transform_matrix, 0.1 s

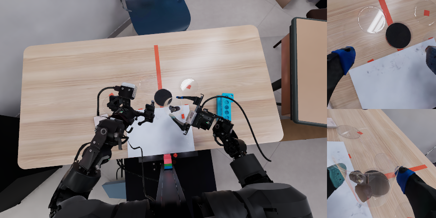R 267 -49 129, 53 83 -17, 82 -46 33, 67. L 295 81 173, 59 -36 -72, -37 -92 15, 91. Camera 142 10 752, 19 -2 -98, -10 -99 0
right matrix: -0.197 0.822 0.534 0.267 0.319 -0.462 0.828 -0.049 0.927 0.334 -0.171 0.129; gripper: 0.067
left matrix: 0.718 -0.366 0.592 0.295 -0.174 -0.918 -0.357 0.081 0.674 0.153 -0.723 0.173; gripper: 0.091

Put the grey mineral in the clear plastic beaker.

right matrix: -0.090 0.938 0.334 0.236 0.235 -0.306 0.922 -0.022 0.968 0.161 -0.193 0.120; gripper: 0.061
left matrix: 0.669 -0.364 0.648 0.295 -0.239 -0.931 -0.277 0.125 0.704 0.030 -0.710 0.163; gripper: 0.092
